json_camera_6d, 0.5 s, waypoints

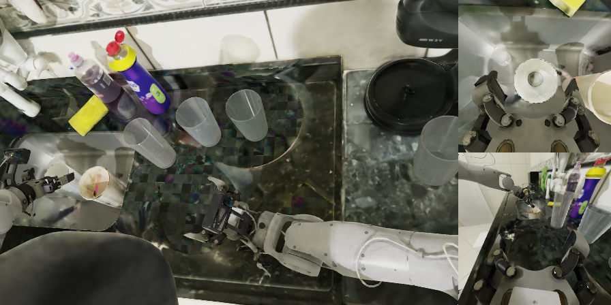R -73 114 810, -90 -25 35, 36 -89 29, 120. L -511 67 1112, 25 -36 90, 96 -5 -29, 119. Camera 844, -28 -40 -87
{"right": {"position": [-0.073, 0.114, 0.810], "rotation": [-0.236, -0.391, -0.890, 0.362, -0.885, 0.293], "gripper": 0.120}, "left": {"position": [-0.511, 0.067, 1.112], "rotation": [-0.150, -0.932, -0.331, 0.957, -0.052, -0.287], "gripper": 0.119}}

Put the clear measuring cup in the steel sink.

{"right": {"position": [-0.073, 0.114, 0.810], "rotation": [-0.236, -0.392, -0.889, 0.362, -0.885, 0.294], "gripper": 0.120}, "left": {"position": [-0.540, 0.080, 1.008], "rotation": [-0.156, -0.932, -0.327, 0.955, -0.058, -0.292], "gripper": 0.119}}
